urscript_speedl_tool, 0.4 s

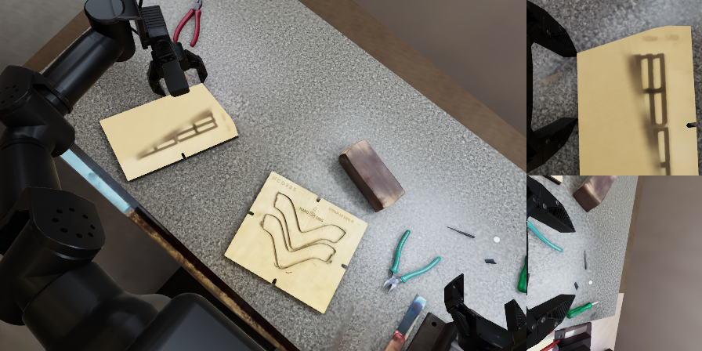R 462 776 -57, 39 59 71, 88 -3 -47, 103. L -226 934 464, 3 100 -8, -94 0 -35, 103. Camera 930, 0 98 22, 100 0 0

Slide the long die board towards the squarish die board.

speedl(in_tool([0.000, 0.000, 0.000, 0.00, 0.00, 0.00]), a=5) # right
rq_move(0) # right
speedl(in_tool([0.008, -0.007, 0.000, -0.01, -0.01, 0.05]), a=5) # left
rq_move(1) # left
